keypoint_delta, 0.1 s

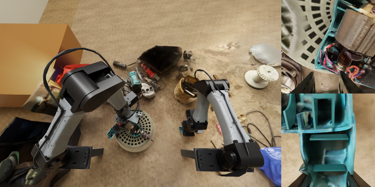R 310 944 100, 0 100 0, 0 0 -100, 41. L -107 770 158, -3 100 -3, -26 -4 -96, 29. Camera 1041, -1 93 38, 100 1 0

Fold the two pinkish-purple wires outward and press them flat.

R500500500500500460500500541 L502497498518502499494500511
